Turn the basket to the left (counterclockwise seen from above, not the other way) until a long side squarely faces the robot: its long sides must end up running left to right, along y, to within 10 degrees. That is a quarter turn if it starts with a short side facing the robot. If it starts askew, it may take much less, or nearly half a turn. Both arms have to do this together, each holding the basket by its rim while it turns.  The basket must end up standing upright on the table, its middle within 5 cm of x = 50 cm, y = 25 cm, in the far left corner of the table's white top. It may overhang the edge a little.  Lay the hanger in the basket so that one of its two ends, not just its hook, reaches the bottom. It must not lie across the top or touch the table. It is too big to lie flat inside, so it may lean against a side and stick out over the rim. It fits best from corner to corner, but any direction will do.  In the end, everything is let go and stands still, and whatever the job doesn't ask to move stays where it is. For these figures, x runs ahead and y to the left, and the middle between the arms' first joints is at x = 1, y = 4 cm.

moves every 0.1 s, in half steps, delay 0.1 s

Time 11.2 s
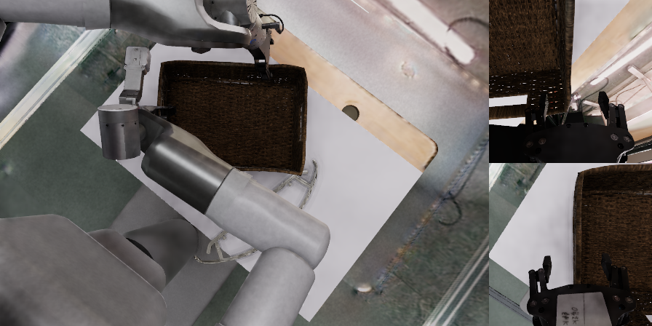C584 R447693300495591541600506499069e517630230 L516689327529595508506490599069e426594309

hold
hold
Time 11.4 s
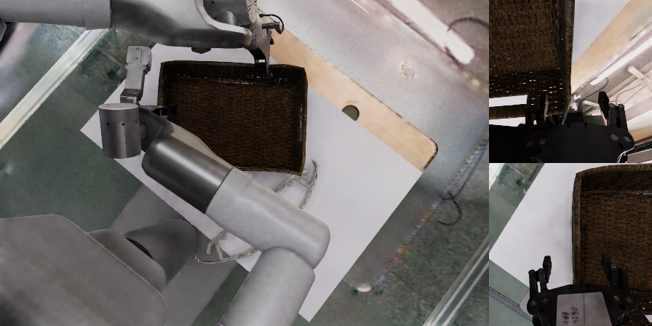C584 R448693300495591540600506499069e517630230 L516689328529595508506490599069e426595309

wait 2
R501514502500500500492 L499518498500502500492
R501528502500500500492 L499532498498502501492
R502546499500500500482 L496550495498500501482
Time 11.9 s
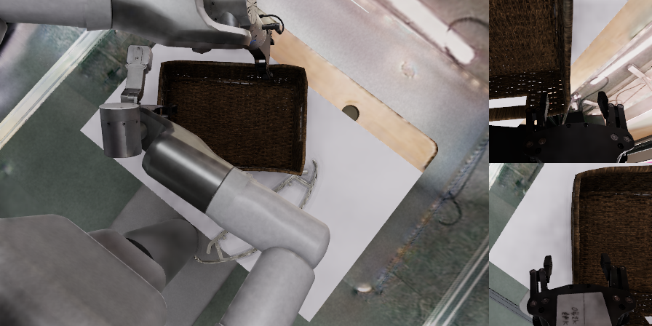C584 R448695301495591541600506499063e517631230 L516692327529595507507490599063e427596309

R500556497500500500486e497504500 L499556496498500501486
R502548496500500500478e497498502 L498550497500500503477
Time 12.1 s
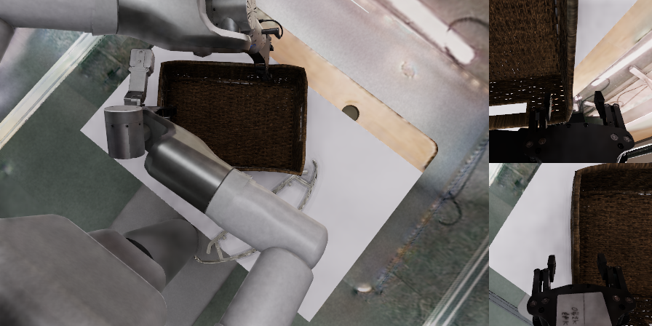C584 R447701300494591541600507499050e517632230 L516698327529595507507491599051e428599309

R504534499500500497484 L499538498501500502484
R501518502500500500460 L500520500500500500460
